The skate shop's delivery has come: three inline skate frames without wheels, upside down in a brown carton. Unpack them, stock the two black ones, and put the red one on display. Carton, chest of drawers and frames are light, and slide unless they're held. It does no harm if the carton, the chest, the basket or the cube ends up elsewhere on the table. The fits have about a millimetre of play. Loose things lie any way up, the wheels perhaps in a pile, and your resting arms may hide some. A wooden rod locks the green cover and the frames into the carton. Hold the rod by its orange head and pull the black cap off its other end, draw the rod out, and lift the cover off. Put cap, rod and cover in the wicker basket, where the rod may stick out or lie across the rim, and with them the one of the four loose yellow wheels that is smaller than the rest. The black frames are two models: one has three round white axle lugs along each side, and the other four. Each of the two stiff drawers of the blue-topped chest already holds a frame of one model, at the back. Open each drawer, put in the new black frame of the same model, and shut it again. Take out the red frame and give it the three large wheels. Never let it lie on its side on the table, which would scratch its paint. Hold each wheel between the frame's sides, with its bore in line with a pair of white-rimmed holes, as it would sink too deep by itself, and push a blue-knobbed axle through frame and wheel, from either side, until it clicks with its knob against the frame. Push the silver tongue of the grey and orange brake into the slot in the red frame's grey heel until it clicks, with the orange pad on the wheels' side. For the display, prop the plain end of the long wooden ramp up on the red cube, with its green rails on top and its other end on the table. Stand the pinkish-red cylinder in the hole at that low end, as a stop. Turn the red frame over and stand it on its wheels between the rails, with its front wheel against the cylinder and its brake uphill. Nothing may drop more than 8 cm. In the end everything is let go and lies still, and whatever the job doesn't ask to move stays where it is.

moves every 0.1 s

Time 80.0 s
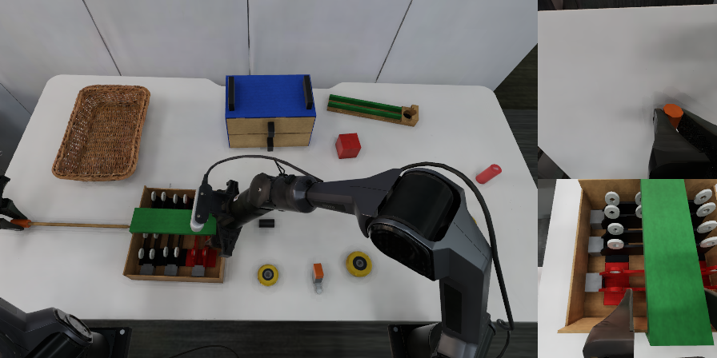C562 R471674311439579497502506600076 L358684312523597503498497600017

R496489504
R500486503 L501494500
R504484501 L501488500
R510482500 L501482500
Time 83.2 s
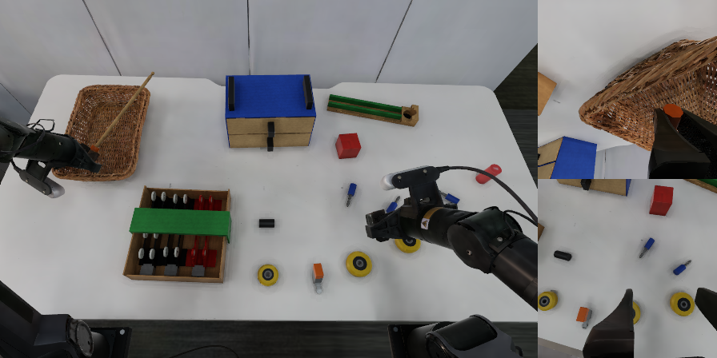C562 R562647310481584552596505527076 L399670353513588545410491543017

L530515530504476488490
L526513526503479489490
L523511524503481490490
L515510517502487493490
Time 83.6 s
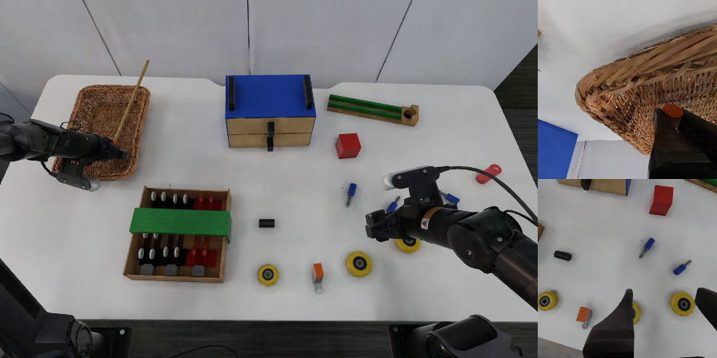C562 R562647310481584552596505527076 L407675360511586550403500522017

L508509512502492496490
L503508507502496498490
L502508506
L502505504
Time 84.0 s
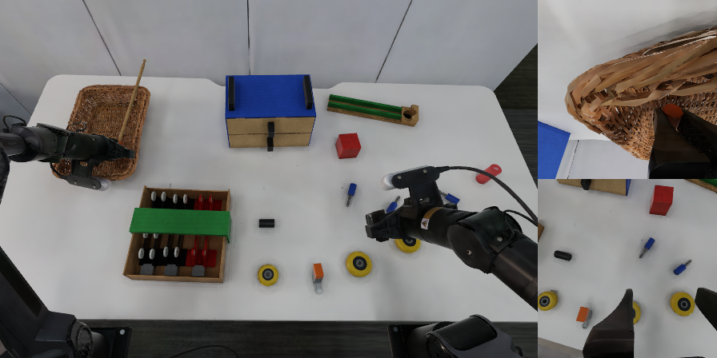C562 R562647310481584551596505527076 L408679362511585552402502517017

L503502503
L503499502
L503499502
L503499502
L503499502
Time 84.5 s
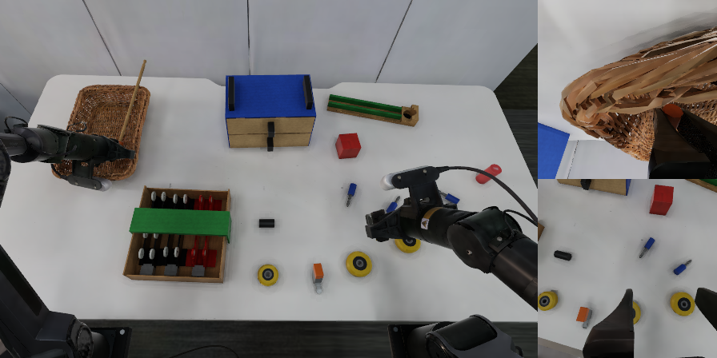C562 R562647310481584551596505527076 L408679362511585552402502517017

L503499502
L502499501
hold
hold
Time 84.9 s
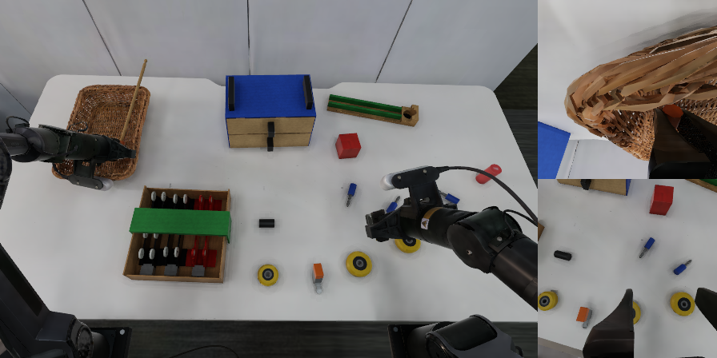C562 R562647310481584551596505527076 L409679363511585552402502517017

hold
L500499500500500500514
L499499500500500500513
L500499500500500500510
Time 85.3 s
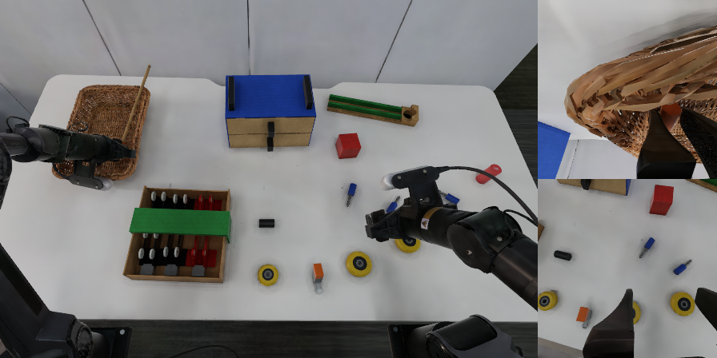C562 R562647310481584551596505527076 L409679363511585552401502517029

hold
hold
hold
L499493498
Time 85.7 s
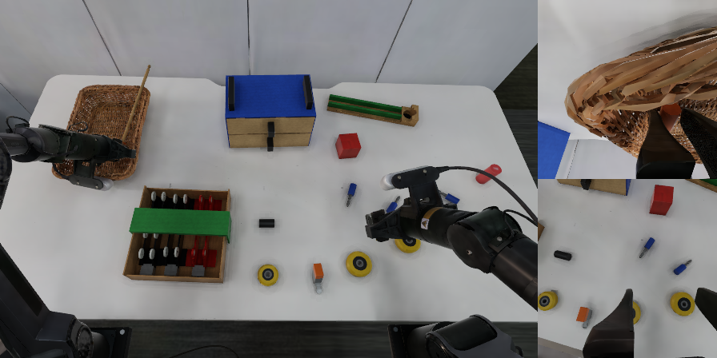C562 R562647310481584551596505527076 L409679363511585552401502517029

L498487496
L498477494
L498471493
L507474488500507501537
